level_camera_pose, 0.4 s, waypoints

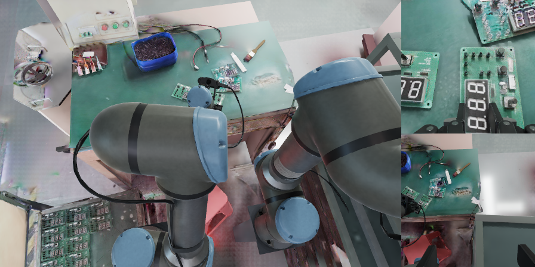R 436 192 351, -9 88 46, 98 1 17, 87. L 32 893 543, 13 88 45, 96 0 -29, 29. Camera 1373, 0 91 42, 100 0 0
R609548338491588546598501517087 L508723386513588545596500471029

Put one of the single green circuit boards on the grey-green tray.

L507711385513589544596500472000
